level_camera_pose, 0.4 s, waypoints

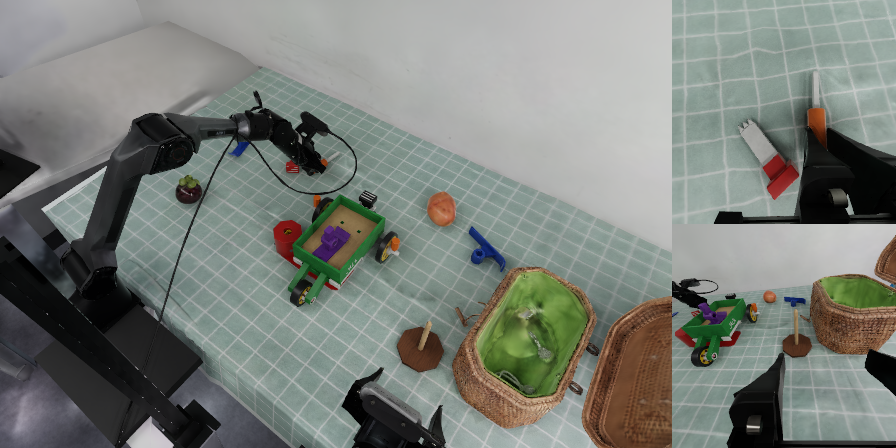R 104 703 215, 48 40 78, 83 7 -55, 99. L -60 805 829, 36 87 35, 69 1 -72, 19. Camera 826, 0 79 62, 100 1 0
R526676304548540578583507445099 L485701457536587535569501428019

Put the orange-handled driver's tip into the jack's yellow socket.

L482687449527585545533536413008
